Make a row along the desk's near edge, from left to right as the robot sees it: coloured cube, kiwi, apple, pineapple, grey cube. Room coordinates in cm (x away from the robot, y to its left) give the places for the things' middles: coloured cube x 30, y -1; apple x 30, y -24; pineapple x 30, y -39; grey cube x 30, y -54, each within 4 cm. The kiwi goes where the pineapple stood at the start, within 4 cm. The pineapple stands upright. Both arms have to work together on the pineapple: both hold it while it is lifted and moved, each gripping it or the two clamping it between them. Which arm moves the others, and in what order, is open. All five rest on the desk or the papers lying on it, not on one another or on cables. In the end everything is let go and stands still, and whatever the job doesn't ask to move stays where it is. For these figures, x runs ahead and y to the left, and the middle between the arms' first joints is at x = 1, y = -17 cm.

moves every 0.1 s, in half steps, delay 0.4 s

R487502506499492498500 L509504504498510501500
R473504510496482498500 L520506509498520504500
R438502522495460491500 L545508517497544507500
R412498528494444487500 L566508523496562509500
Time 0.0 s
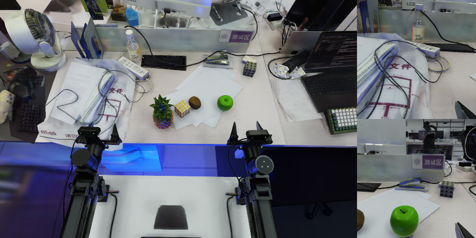C563 R570681341495493600600500505088 L426690344506508599600498494088

R395494532497432488500 L578506525499574510500
R391490532499428487500 L581496525502578511500
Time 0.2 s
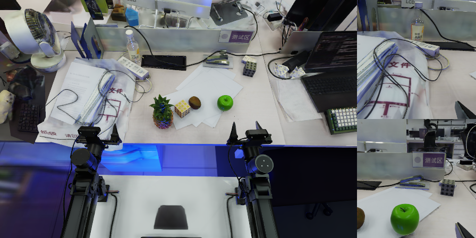C563 R569682342493495600600500507088 L426691345509510599600498491088

R390496530499426487500 L580492526505580511500
R391502529499428487500 L578500525505580511500
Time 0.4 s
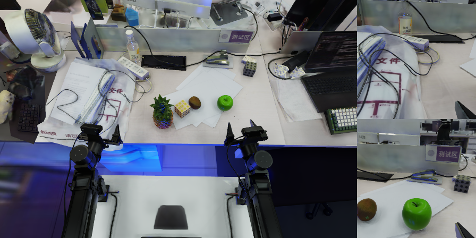C563 R563685345480501598598499520088 L430694347522515596598498478088

R395514527497428488500 L576508521502578511500
R400520524494428487500 L576512517500578512500
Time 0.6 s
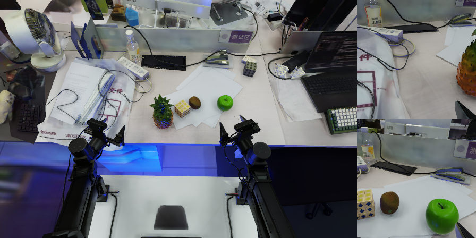C563 R553687348460507591592497540088 L437697349544520588590497456088

R405528521493426488500 L572518514496576509500
R407536517490426487500 L569522509494576509500
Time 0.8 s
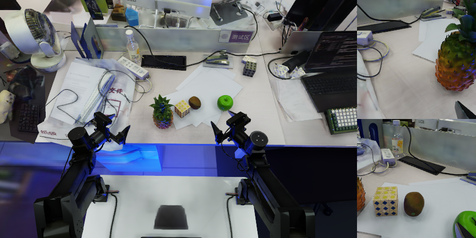C563 R543688352441512580580496560088 L444697352563522574576498435088

R413544511487428487500 L552518501494558506500
R418546508487432487500 L536510490495540503500
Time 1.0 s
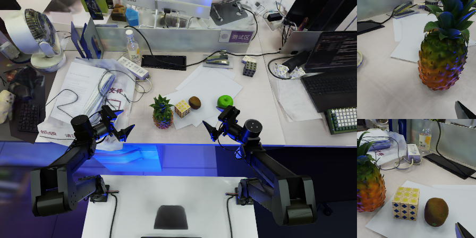C563 R534690355425517564564495577088 L451698356579525557559500419088

R442536501490448492500 L519502486497522499500
R461526491492462495500 L509496488500510496500
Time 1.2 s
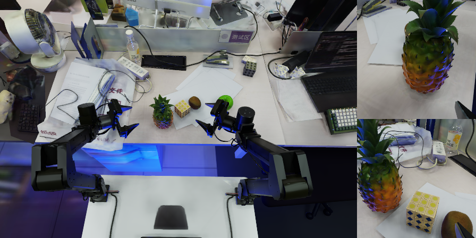C563 R523694360411524539540496592088 L458700360590530531532499405088

R482508490496478500500 L504492491499504494500
R493498488497488502500 L506492494499504494500
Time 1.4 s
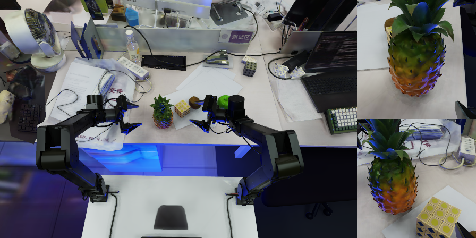C563 R516697362407528524524497597088 L461702360592532520522498402088

R497494488498494504500 L506492494500504496500
R496492490498496504500 L503492493500504496500
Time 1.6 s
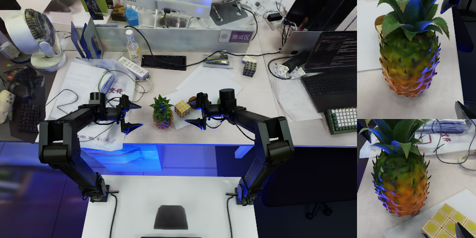C563 R511701363406532510510500600088 L462703360593534515517498401088

R498492492499496506500 L502494496
R498492492499496506500 L502496496
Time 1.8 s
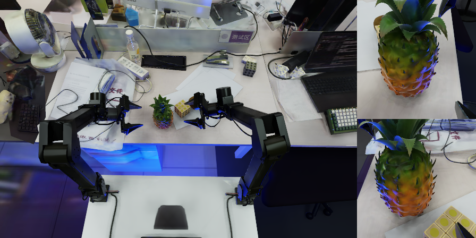C563 R510703363406534504505500600088 L462703359593533515516498401088

R498494492
R500496496
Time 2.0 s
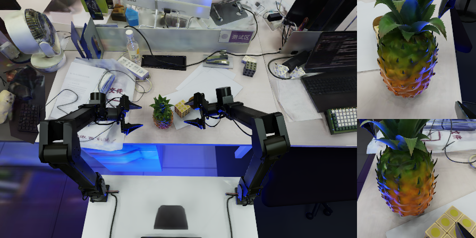C563 R510703363406534504504500600088 L463702359593533514516498401088

hold
hold
